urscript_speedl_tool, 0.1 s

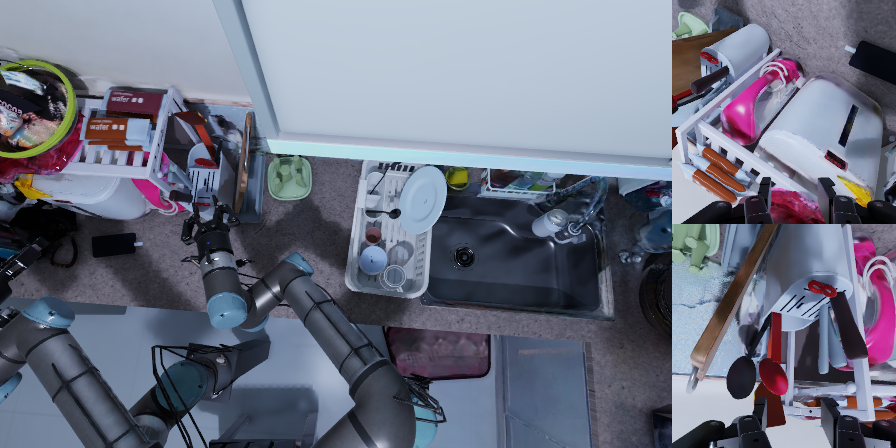R -325 898 271, -35 35 87, -93 1 -37, 47. L -680 839 152, 11 62 77, -85 46 -25, 41. Camera 1472, 0 97 24, 100 0 0

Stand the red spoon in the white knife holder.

speedl(in_tool([-0.001, -0.004, 0.009, 0.00, 0.00, 0.00]), a=5) # right
rq_move(117) # right
speedl(in_tool([0.000, 0.000, 0.000, 0.00, 0.00, 0.00]), a=5) # left
rq_move(136) # left
